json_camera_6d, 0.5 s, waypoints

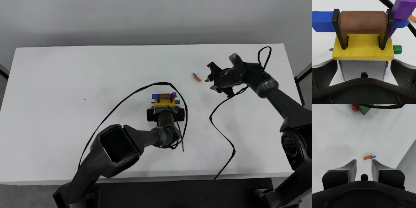R 213 -81 861, -26 5 96, -57 -81 -11, 26. L 38 24 944, 0 -39 92, 100 -2 -1, 97. Camera 954, -2 -38 -93
{"right": {"position": [0.213, -0.081, 0.861], "rotation": [-0.778, 0.579, -0.244, -0.569, -0.814, -0.114], "gripper": 0.026}, "left": {"position": [0.038, 0.024, 0.944], "rotation": [-0.024, -0.923, -0.385, 1.000, -0.021, -0.012], "gripper": 0.097}}

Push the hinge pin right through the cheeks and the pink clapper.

{"right": {"position": [0.286, -0.115, 0.823], "rotation": [-0.754, 0.655, -0.045, -0.650, -0.755, -0.089], "gripper": 0.026}, "left": {"position": [0.037, 0.019, 0.960], "rotation": [-0.029, -0.921, -0.389, 1.000, -0.025, -0.014], "gripper": 0.099}}
